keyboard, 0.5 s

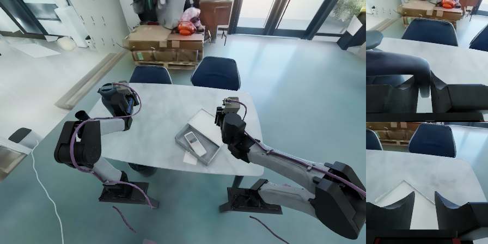R 174 526 434, 7 10 99, 100 -2 -7, 38. L -320 548 604, -8 3 100, 100 -4 8, 18. Camera 744, -4 81 58, 100 4 0

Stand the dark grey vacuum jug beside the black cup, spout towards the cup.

L> a61 f12 s5 q2 x18
